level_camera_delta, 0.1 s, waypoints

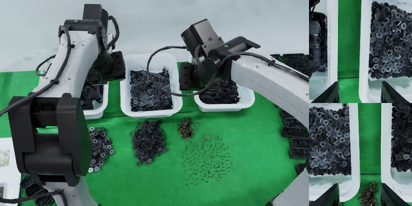R 99 607 445, -18 90 40, 98 18 5, 45. L -119 611 466, 13 95 27, 98 -17 13, 46. Camera 751, 0 85 53, 100 0 0

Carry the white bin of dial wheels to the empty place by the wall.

R496484503503499503501 L503476510509503497501
